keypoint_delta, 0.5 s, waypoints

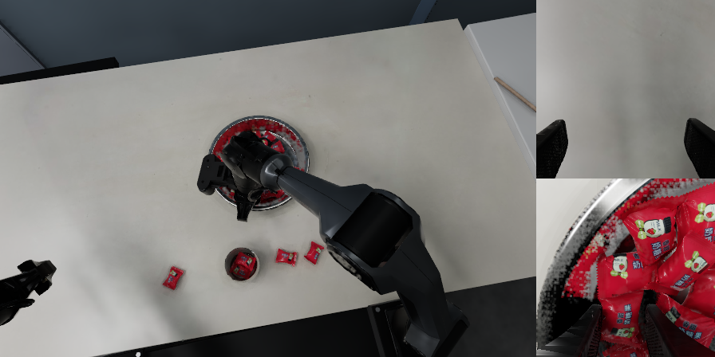R -45 743 213, 1 100 -2, 17 2 99, 31. L -418 600 12, -12 91 40, 81 -14 56, 84. Camera 760, -1 95 31, 100 1 0

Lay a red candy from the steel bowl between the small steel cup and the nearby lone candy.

R500501499501499506499499496 L501501500504499502496500497
